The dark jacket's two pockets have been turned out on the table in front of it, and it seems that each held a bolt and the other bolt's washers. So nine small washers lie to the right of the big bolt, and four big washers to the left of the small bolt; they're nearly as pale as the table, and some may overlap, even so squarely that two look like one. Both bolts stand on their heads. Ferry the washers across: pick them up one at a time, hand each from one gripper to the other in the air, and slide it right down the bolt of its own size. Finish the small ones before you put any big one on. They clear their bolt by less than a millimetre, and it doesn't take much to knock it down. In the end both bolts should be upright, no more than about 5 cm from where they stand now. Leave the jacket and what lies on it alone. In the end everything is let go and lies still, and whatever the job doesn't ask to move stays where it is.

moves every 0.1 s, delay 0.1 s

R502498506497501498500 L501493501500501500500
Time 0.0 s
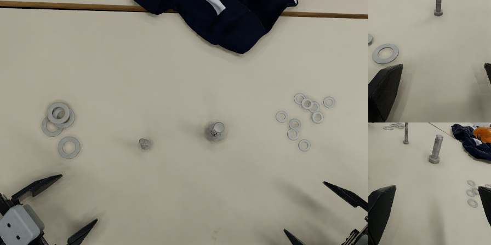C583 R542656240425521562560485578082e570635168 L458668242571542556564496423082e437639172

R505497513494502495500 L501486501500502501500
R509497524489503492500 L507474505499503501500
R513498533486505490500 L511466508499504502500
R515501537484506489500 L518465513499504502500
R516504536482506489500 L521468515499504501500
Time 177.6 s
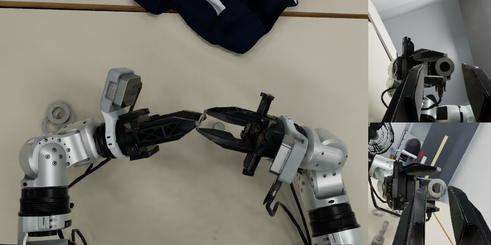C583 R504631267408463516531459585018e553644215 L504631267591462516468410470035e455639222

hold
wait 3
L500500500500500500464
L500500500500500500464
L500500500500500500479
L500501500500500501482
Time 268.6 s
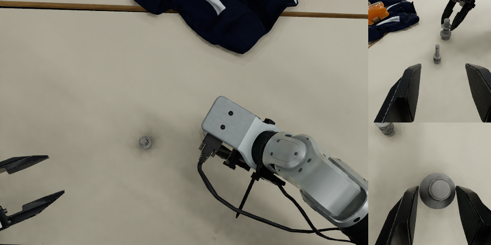C583 R510664268447580529549501587035e563627226 L457639251585534539542499409043e422615187

R501507500
R502506500
R501504500500501500514
R501503500500501500509
R501501500500501500506
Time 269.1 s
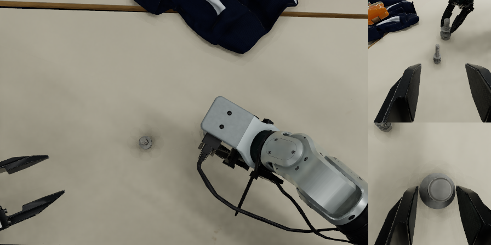C583 R511666268448580528549501587044e563627226 L457639251585534539542499409043e422615187

hold
hold
hold
R503495499
R506491497
R514482491
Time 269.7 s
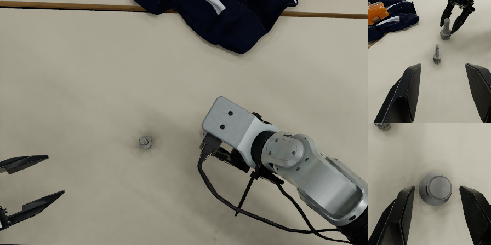C583 R513664268448580530550500587043e565625225 L457639251585534539542499409043e422615187

R520474486
R525464481
R528458478
R524463480
R517469484e518473488
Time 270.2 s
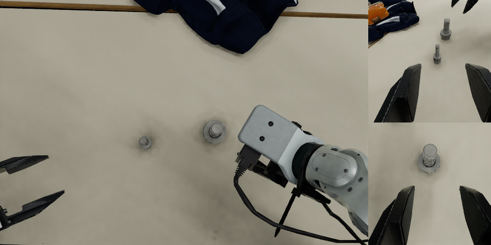C583 R524649261449580530550499586043e573619221 L457639251585534539542499409043e422615187

R509481489e513477491
R505487492
R499495495
R501498498
hold
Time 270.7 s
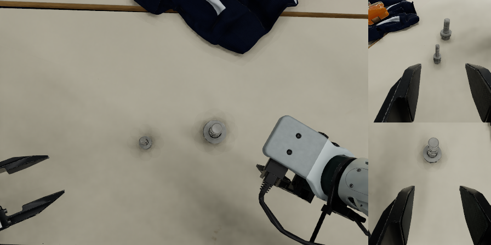C583 R527645259448580529550500587043e577613219 L457639251585534539542499409043e422615187

hold
hold
hold
hold
hold
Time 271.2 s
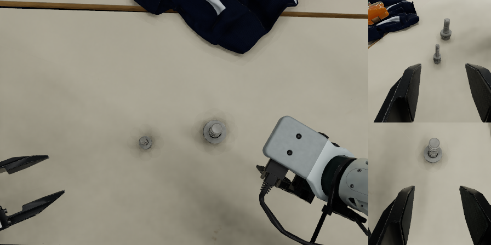C583 R527645259448580529549501587043e577613219 L457639251585534539542499409043e422615187

hold
hold
hold
hold
hold
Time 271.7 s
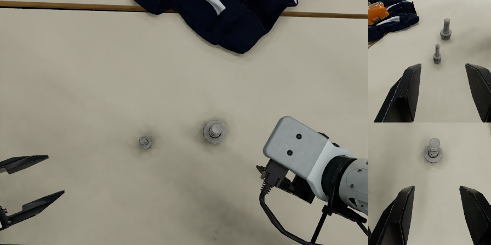C583 R527645259448580529549501587043e577613219 L457639251585534539542499409043e422615187

hold
hold
hold
hold
hold
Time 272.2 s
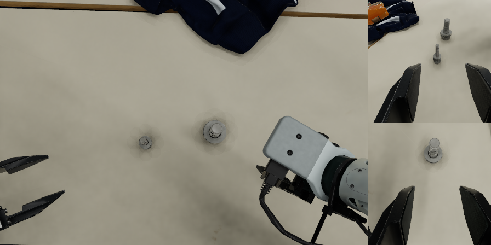C583 R527645259448580529549501587043e577613219 L457639251585534539542499409043e422615187

done
